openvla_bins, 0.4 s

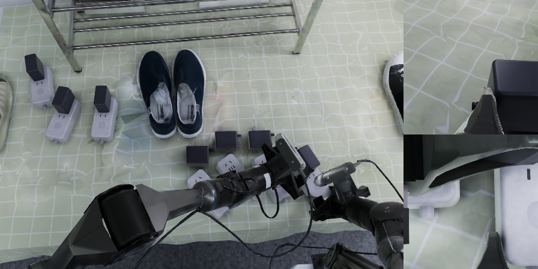R 287 145 832, -20 -5 98, 91 -38 16, 50. L 239 64 831, 81 -21 55, 46 82 -35, 56. Camera 854, 0 -39 -92

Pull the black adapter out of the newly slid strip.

129 128 129 127 129 129 102 128 129 130 126 128 129 38
